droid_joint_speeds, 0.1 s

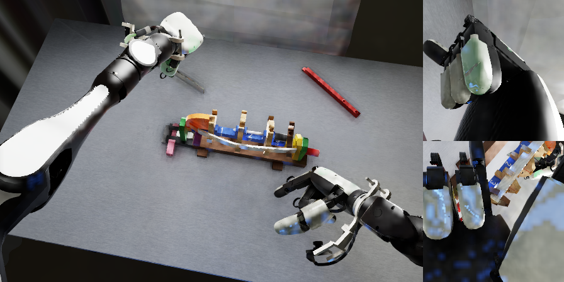R joints -46 -50 46 62 9 -53, 314 -100 90, -6 98 -18, -74 7 66, 89, tips 35 133 69, 38 18 82, 24 77 -1, 40 74 -13, 55 71 -26. L joints 23 -91 124 112 -10 -32, 659 183 48, 0 -1 -100, 91 -42 0, 19, tips 21 -94 82, 23 -52 86, 15 -74 14, 32 -73 3, 49 -72 -7. Camera 152 16 750, 40 6 -92, 14 -99 0

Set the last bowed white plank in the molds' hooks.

[0.00, 0.00, 0.00, 0.00, 0.00, 0.00, 0.02, 0.000, 0.000, 0.000, 0.000, 0.000, 0.000, 0.000, 0.000, 0.000, 0.000, 0.000, 0.000, 0.000, 0.000, 0.000, 0.05, -0.02, 0.02, -0.23, 0.02, 0.17, 0.73, 0.000, 0.000, 0.000, 0.000, 0.000, 0.000, 0.000, 0.000, 0.000, 0.000, 0.000, 0.000, 0.000, 0.000, 0.000]
